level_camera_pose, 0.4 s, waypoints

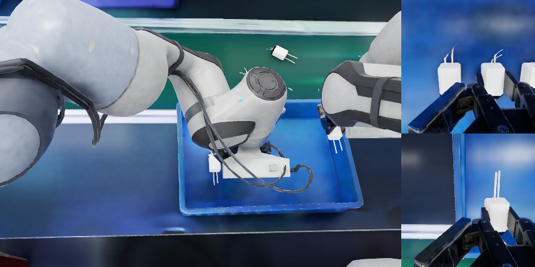R 347 716 382, 0 100 0, -100 0 -5, 27. L 135 830 343, 0 100 0, -100 0 -6, 32. Camera 857, 5 89 45, 100 -5 0
R587679345500600500400500495027 L534708336500600500400500494032

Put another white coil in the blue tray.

R587679346500600500400500495000 L533703336499600500400499494042
